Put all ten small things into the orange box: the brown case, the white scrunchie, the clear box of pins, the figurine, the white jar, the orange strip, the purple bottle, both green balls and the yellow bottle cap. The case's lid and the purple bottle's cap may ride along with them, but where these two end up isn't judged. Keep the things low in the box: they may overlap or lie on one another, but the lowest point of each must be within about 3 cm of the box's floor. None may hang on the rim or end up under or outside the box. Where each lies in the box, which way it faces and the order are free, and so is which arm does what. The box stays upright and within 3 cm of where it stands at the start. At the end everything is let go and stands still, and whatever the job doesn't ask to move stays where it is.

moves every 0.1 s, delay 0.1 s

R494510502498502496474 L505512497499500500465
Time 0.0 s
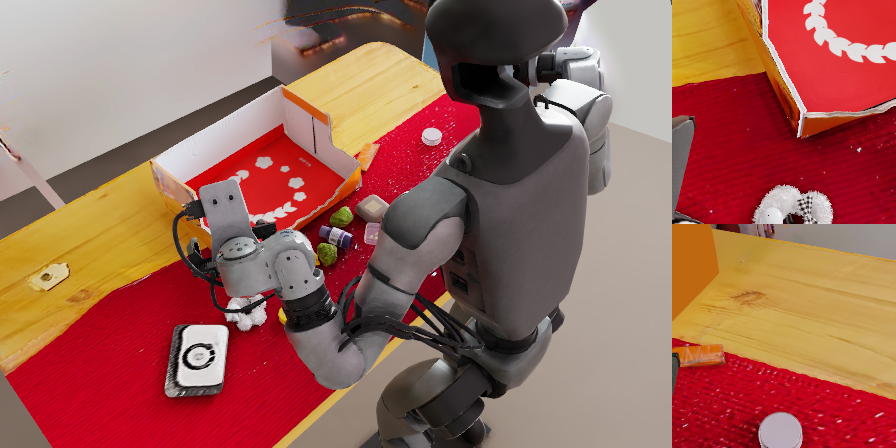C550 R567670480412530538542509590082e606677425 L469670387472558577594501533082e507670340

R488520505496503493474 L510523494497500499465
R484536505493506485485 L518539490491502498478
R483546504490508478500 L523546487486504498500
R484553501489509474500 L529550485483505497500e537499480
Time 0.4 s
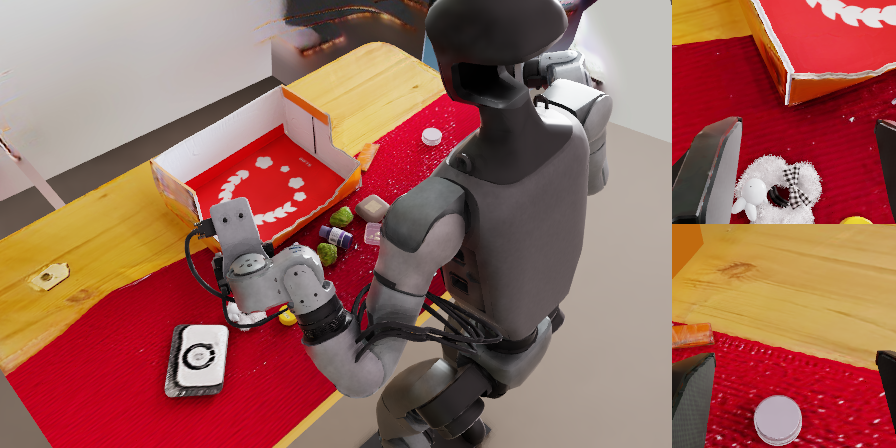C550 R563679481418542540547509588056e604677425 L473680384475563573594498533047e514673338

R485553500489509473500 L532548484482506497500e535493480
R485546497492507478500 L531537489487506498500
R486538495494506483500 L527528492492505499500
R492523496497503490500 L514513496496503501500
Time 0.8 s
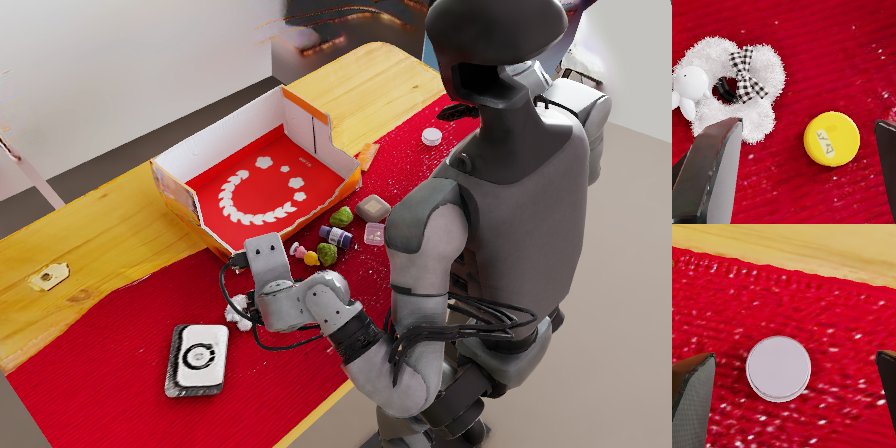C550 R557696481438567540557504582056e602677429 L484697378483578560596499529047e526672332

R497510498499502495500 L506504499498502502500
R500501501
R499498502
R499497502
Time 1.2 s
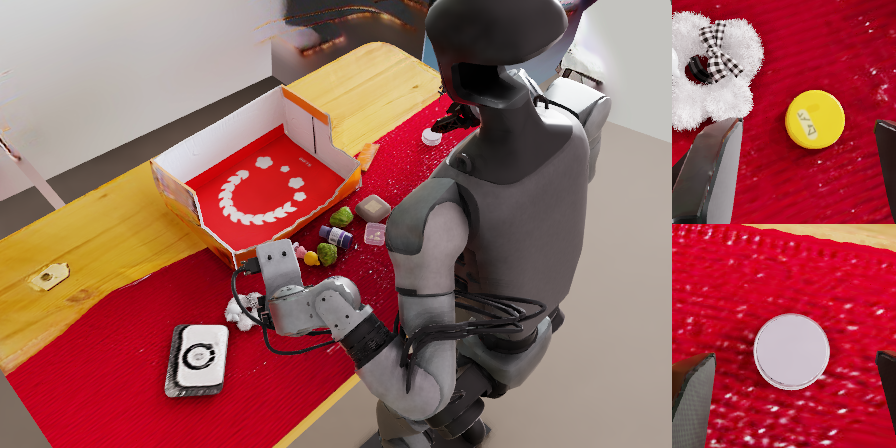C550 R556700480444573539559502581056e600678429 L486699377483579559596500528047e529672331

R499497502
R499498502
R499498501
hold
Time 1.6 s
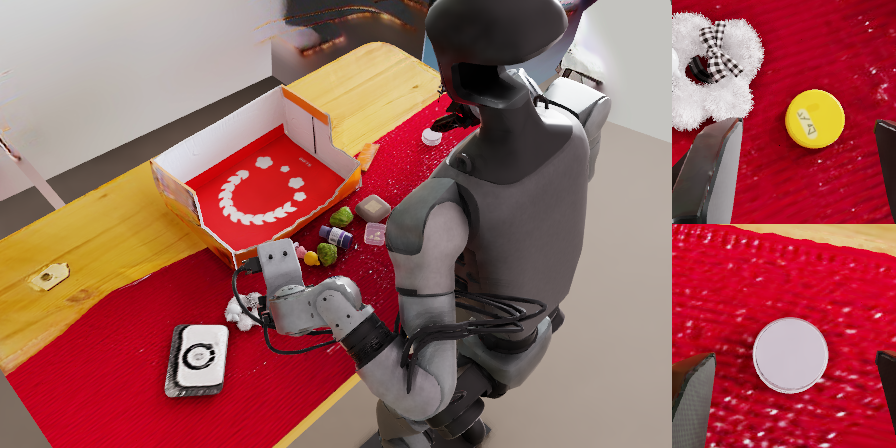C550 R556700480444572540559502581056e599678429 L487699377483579559596501527047e530672331

hold
hold
hold
L503516503496498498500
L506531506492496497500
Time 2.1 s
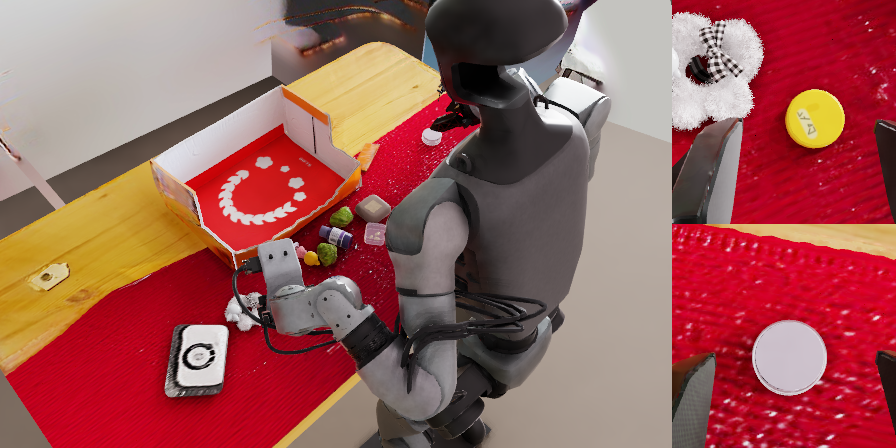C550 R556700480444572540559501580056e599678429 L487699378483580558596501527047e530672331

L505536507493497497500
L502533505495498498500
L500522503
L499513502
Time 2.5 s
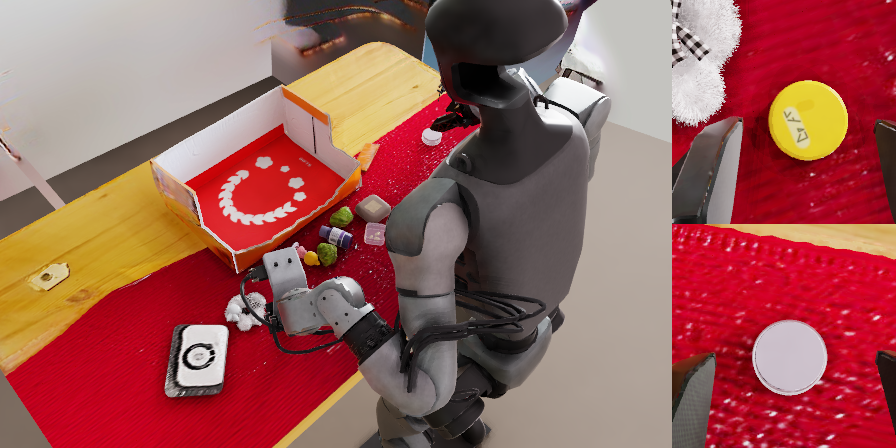C550 R556700480444572540559501580056e599678429 L488710379483584552595501531047e530674333

L499505501500500500460
L499502501500500500460
L499500501500500500467
L499500501500500500472
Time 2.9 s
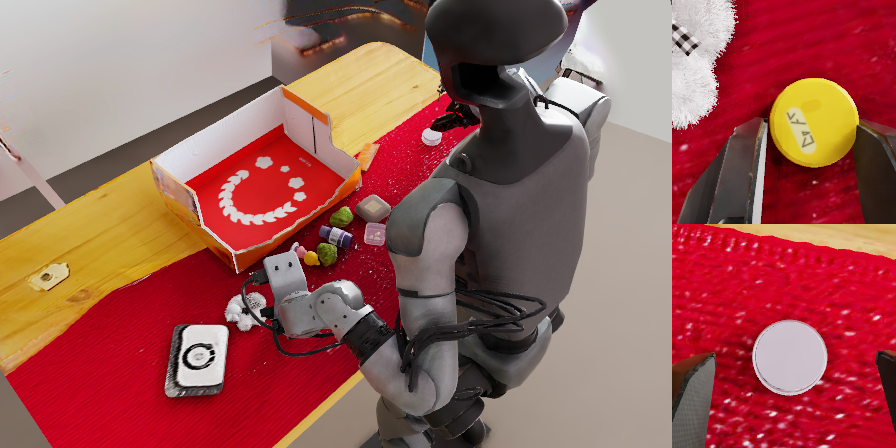C550 R556700480444572540559501580056e599678429 L488712379483584551595501530029e531674334

L499500501501500499472
L499500501501500499472
L498490500
L498479499500501500490
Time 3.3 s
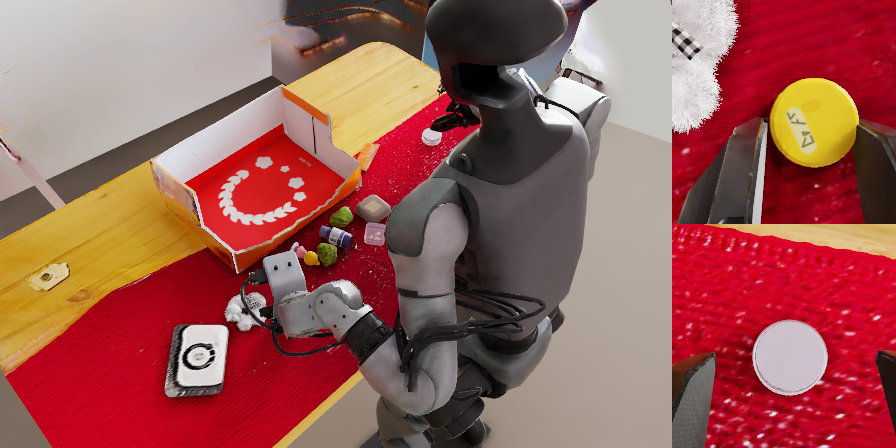C550 R556700480444572540559501580056e599678429 L487712379483584551595501531029e529674334

L494462508500506500490
L491452518500511500490
L486455533501514500490
L486464541502515498490
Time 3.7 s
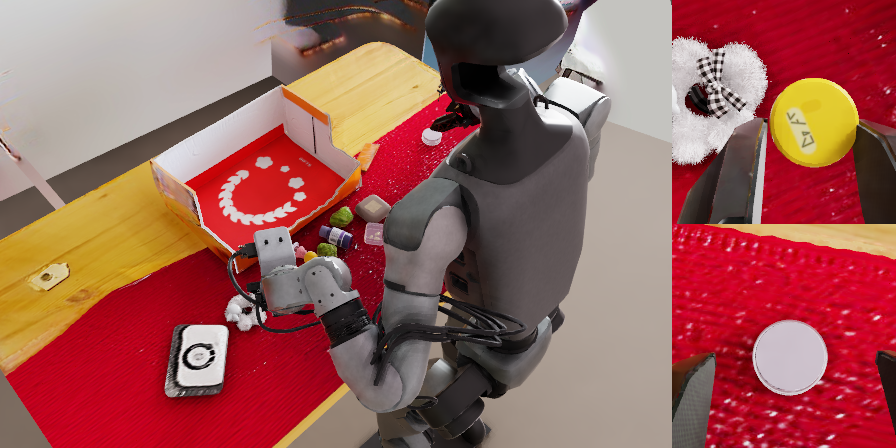C550 R556700480444572540559501580056e599678429 L484701382485585551597503524029e520672333

L489479540503512496490
L491491533501509496490
L497499518500504496490
L499501507
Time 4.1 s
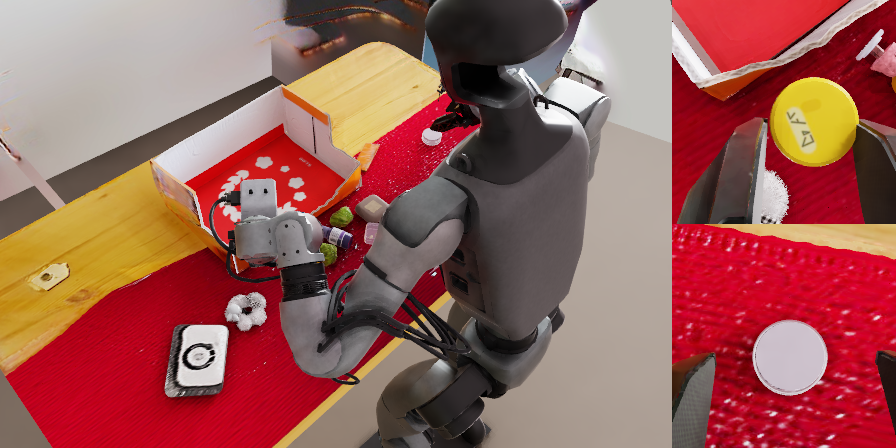C550 R556700480444572540559501580056e599678429 L479690396493582557600503508029e502668342

hold
hold
L498498501
L498498501
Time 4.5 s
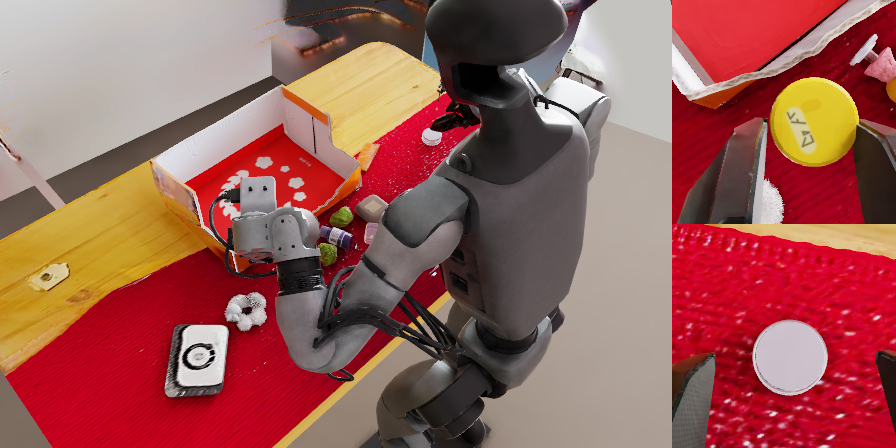C550 R556700480444572540559501580056e599678429 L479691398496583556600500506029e500667344

L498498501
hold
hold
hold
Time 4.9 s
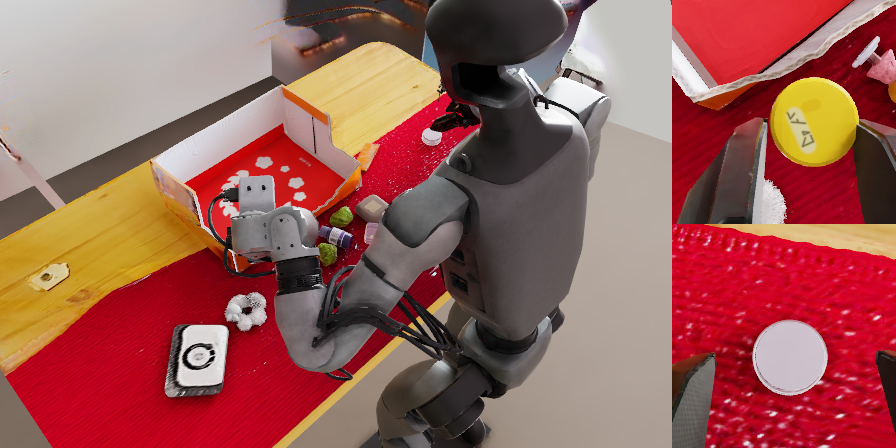C550 R556700480444572540559501580056e599678430 L479691398496583556600500506029e500667345

hold
R497515503495498494500 L495503512
R494530505490497488500 L491507524501501500490
R495537504490497487500 L486512542502501499490
R500536500492499490500 L484515552502501499490
R501524500497499495500 L481514559503495499490
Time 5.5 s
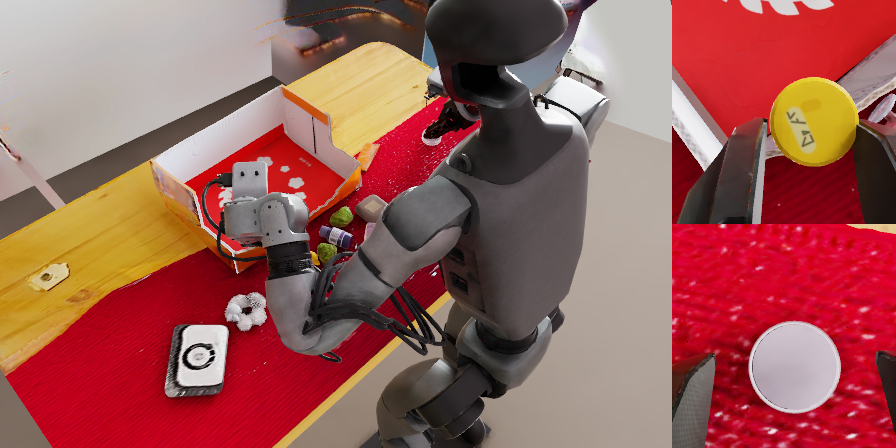C550 R554708482451581532557502582056e596677434 L475691409497580560600500505029e497668353

R500513501 L480515559503489500490
R500505501501500500460 L477520557502479500490
R500502501500500500460 L472524554502471501490
R501501501500500500460 L472533537500472501490
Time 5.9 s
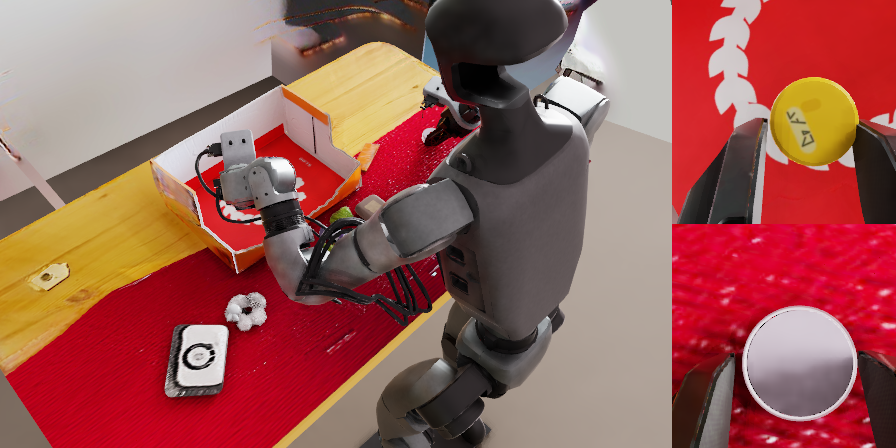C550 R554712481453583531557502582039e595677434 L468696432488576564598498521029e497672373

R501500501500500500464 L472538522499477502490
R501500501500500500464 L476532508499486503490
R501500500500500500464 L485522506500494503490
R501489502 L491510504500499503490
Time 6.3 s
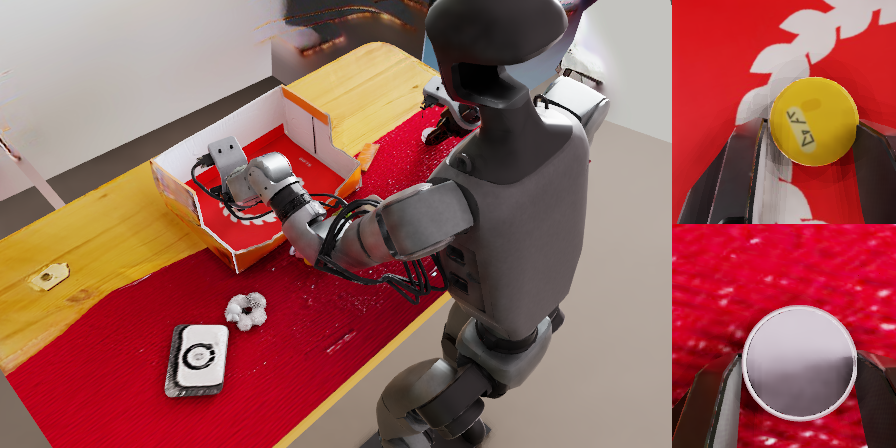C550 R554712482453583531557502582037e595677434 L460709439472577557589499545029e503674385

R501478504500498500490 L497504506
R499459505500493500490 L501500505501501501514
R495448503499488501490 L502500504500501501511
R486441495498480500490 L506485503500502501509
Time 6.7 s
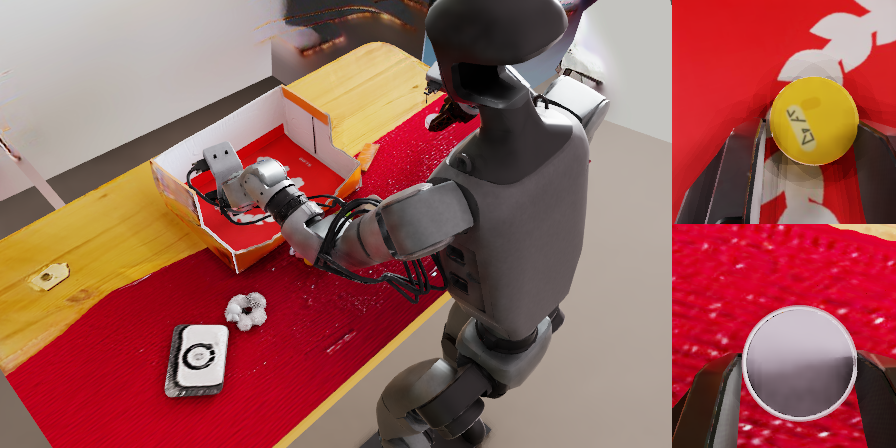C550 R555703485452582530553500585037e597673440 L458711439470576557588500547034e503673385

R477442486497474500490 L509470505501504501500
R467451475497468500490 L521455500503513503500
R461461467496465499490 L533449496505521504500
R456475461497464498490 L549456490508530505507
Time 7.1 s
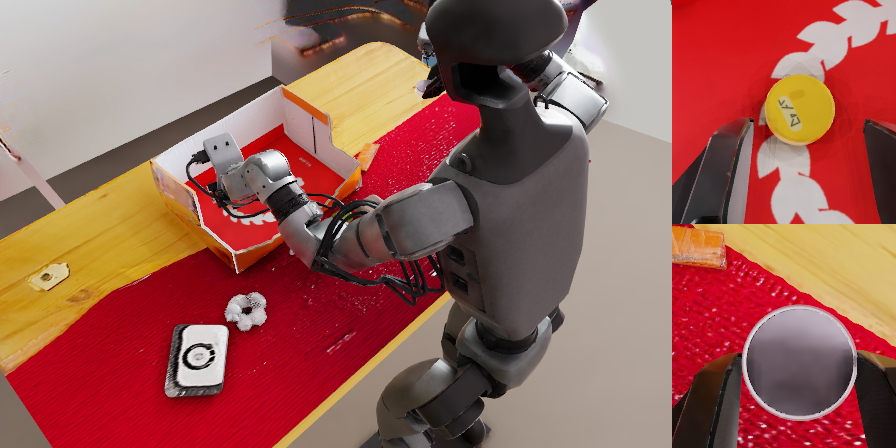C550 R546682481445582514523499597037e597659453 L460702437472576559591500542039e501674382

R455484461498465497490 L562468488511535503507
R462495465498471496490 L568480485514538502500
R468499471498476496490e477484509 L569483485516539501500
R483501483498487497490e489487505 L569487483519538500500
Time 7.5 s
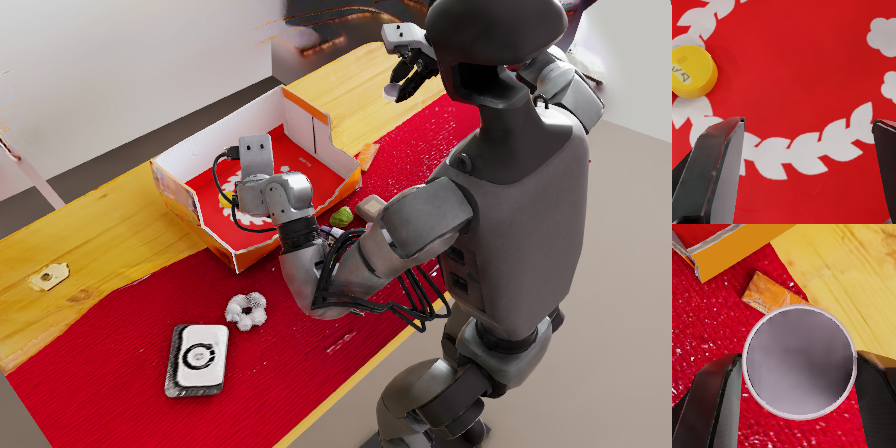C550 R532675470445583492486500599037e589652458 L476695430492570571599500511046e501676368

R493501492498494499490 L568491481520536499500
L569495480520533497500
R498497501 L569497480520530497500
R499497502 L559497484516523497500
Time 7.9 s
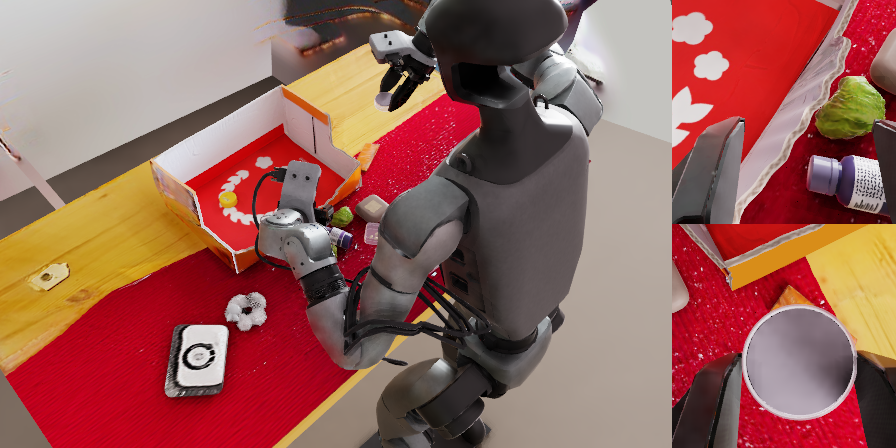C550 R528676465450585484474503597037e586649459 L501695420529553580594498467046e513680350

R499497502 L550498488512517498500
R499497502e502494502 L531496495507510499500
R499497502e502494502 L518497499504506499500
L508497501502503500500
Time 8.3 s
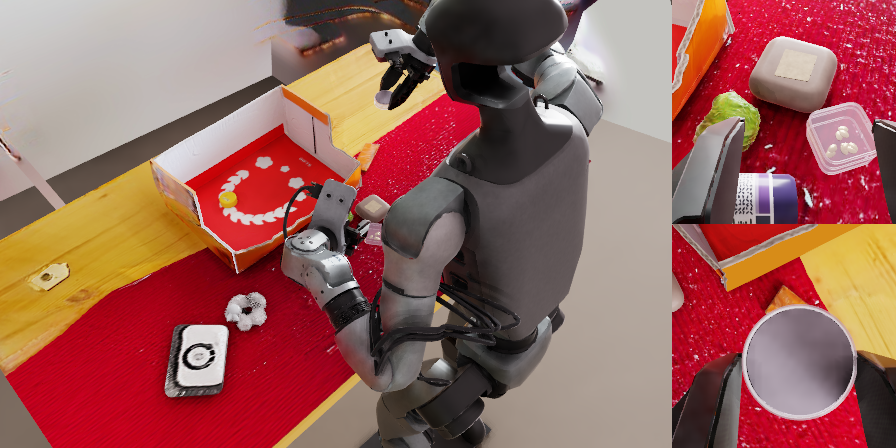C550 R528676466449585485475502597037e587648459 L514695416543543579587501451046e521680344

R499500499 L507498500
R500500500 L506499500
L506499500
L505499500
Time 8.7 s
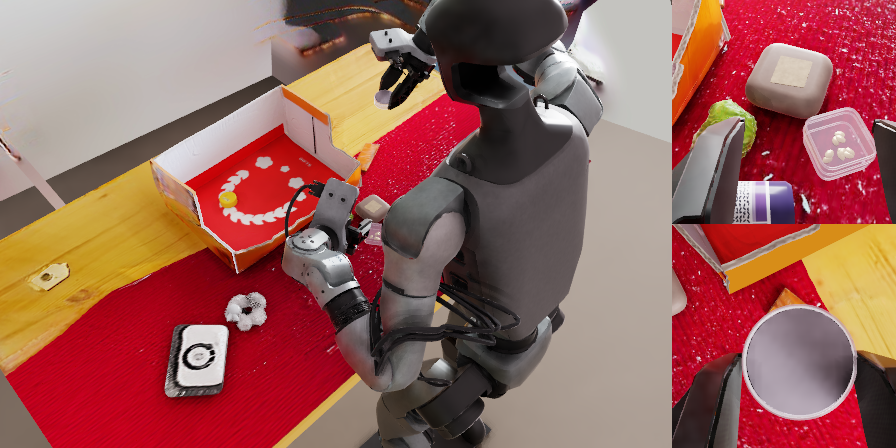C550 R528676466449584484475503597037e587648460 L515695416544543579587502450046e521680344

L504499500
L502500500
hold
hold
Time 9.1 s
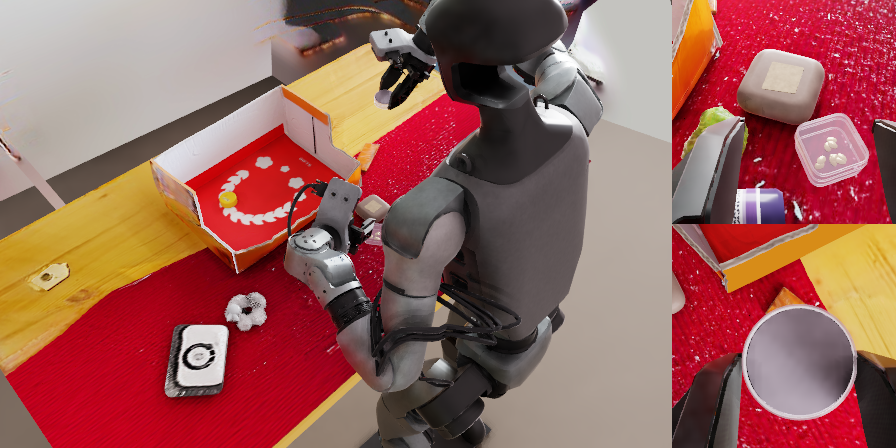C550 R528676466449585485475502597037e586648460 L516695416545542579586502449046e522680343

hold
R487501493 L505505502496495502500
R474503485500498500490 L510510503492491504500
R458511472500492497490 L514513505488485506500
R451519466501488495490 L514515505485482508500
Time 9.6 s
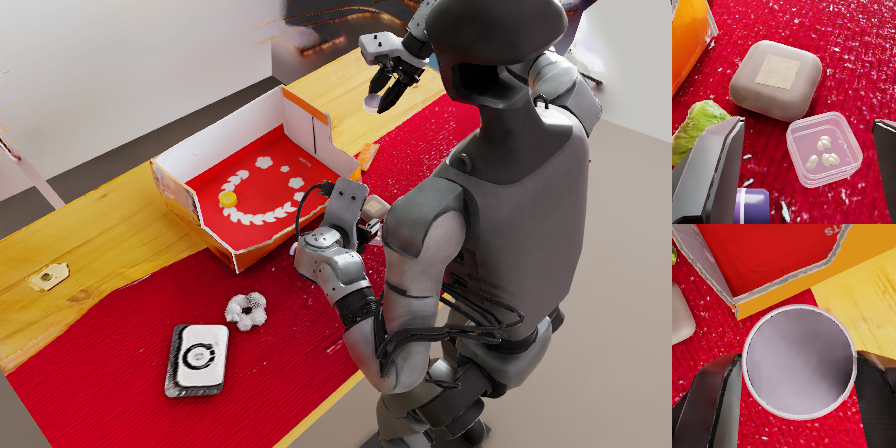C550 R521675461448584482471502596037e580648459 L519697417540547579589501455046e524681343

R449529460503485493490 L513517505483481507500
R451535460504484493490 L511519503482481506500
R456545464504488494490 L508524503484484504500
R459552469504492495490 L507530501485486503500
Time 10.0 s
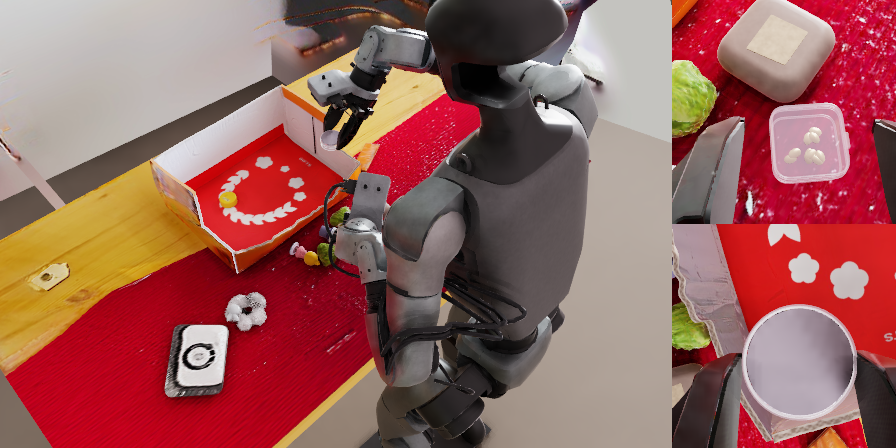C550 R505682448456586475455503589037e563649455 L522702419521563575596501473046e526682346

R470556480503497497490 L503527501490492502500
R479556489503499498490 L500522500494496501500
R490544499 L499512501e509500499
R495533500 L498507501e509500499
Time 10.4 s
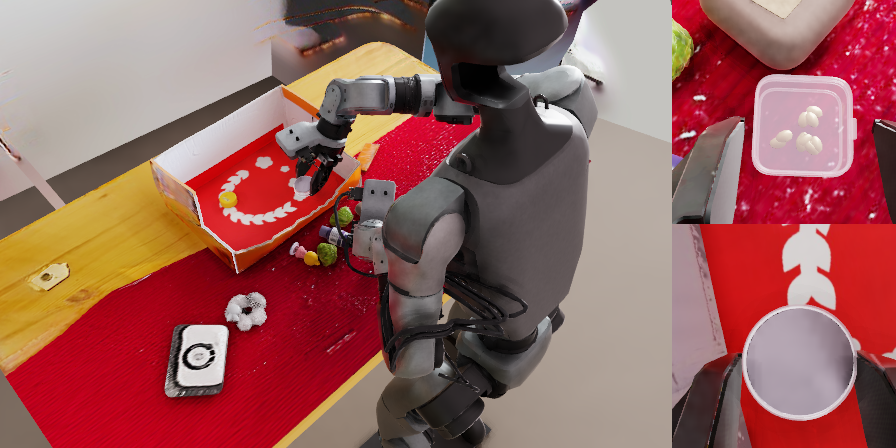C550 R492703438461589474450503586037e552656444 L524711419510573568599500485046e529684350

R499519502 L498503501501500501460
R499512499 L498501501500500502460
R500506499501499500514 L499500501500500501468
R500504497501499499511 L500500500500500500468
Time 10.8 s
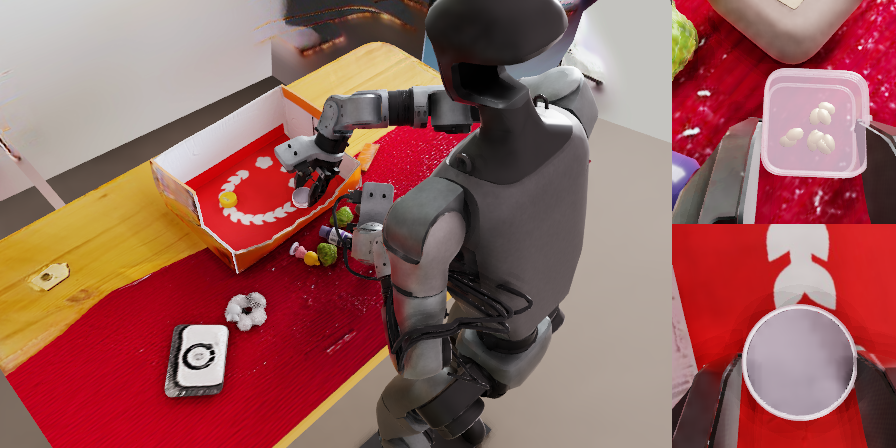C550 R491709439461589476451502587037e551657441 L523712419509573568599501486033e531684350

R500502497501499499509 L500501500500500500468
R500501497
R500500498
R499500498
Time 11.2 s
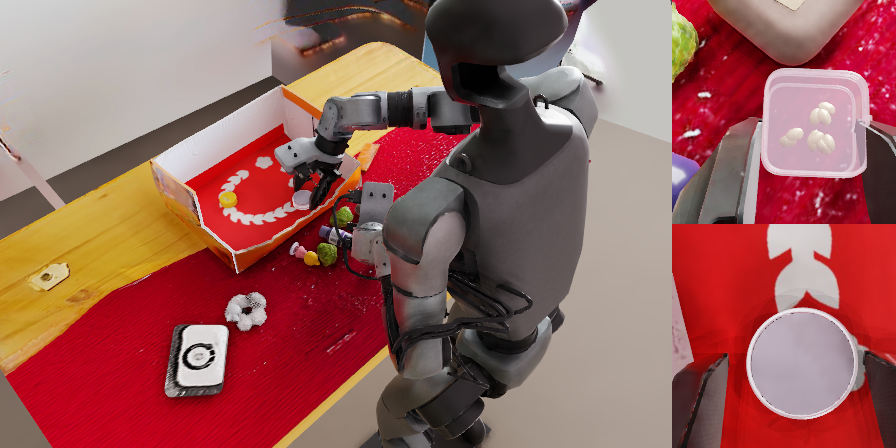C550 R492710439461589476451502587047e551657441 L523712419509572568599501485033e531684350

R502485502501496500500 L498491499
R506471506500495500500 L496481498501501500490
R525456513502485498500 L493472498503502500490
R540450512502475495500 L492469498504503499490
